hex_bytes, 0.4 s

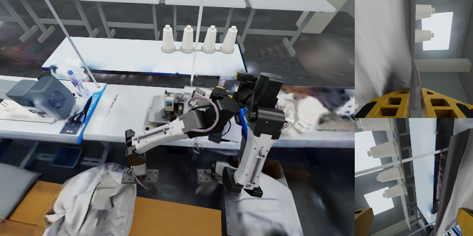R 240 440 435, -10 42 90, -10 90 -43, 81. L 172 453 426, 21 11 97, 10 -99 9, 9. Camera 929, 1 84 54, 100 -2 0

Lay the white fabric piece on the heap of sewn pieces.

80885086E79380080B263800800800800800800FFF
